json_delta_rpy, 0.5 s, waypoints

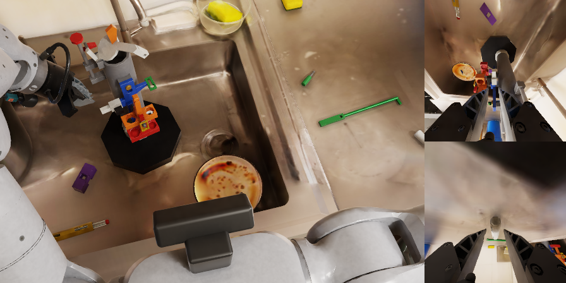R 207 -615 176, 63 33 -70, -43 90 3, 32. L 464 165 325, 12 -47 -87, 97 25 0, 18. Camera -71 19 1115, 43 -9 -90, -21 -98 0

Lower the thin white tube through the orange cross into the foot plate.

{"right": {"position": {"x": 7.7, "y": 5.7, "z": -9.7}, "rotation": {"roll": 0.4, "pitch": 0.0, "yaw": 0.1}, "grip": 0.00}, "left": {"position": {"x": -0.1, "y": -0.2, "z": -0.3}, "grip": 0.22}}
